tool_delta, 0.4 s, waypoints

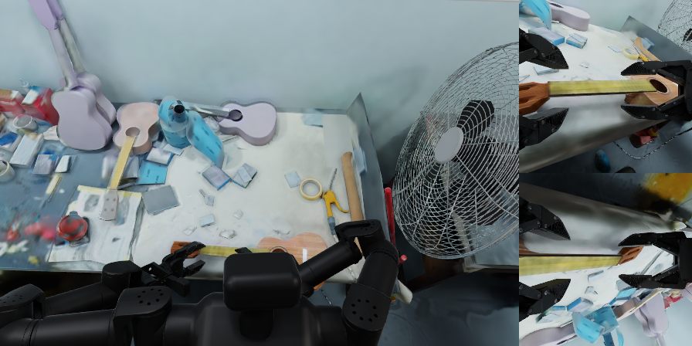R -64 1170 302, -59 54 60, 7 -71 70, 66. L -193 1171 314, 63 58 52, -7 71 -70, 66. Camera 1249, 1 87 49, 100 -1 0

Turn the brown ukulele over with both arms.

R500499529489500488495 L498500527514500510495
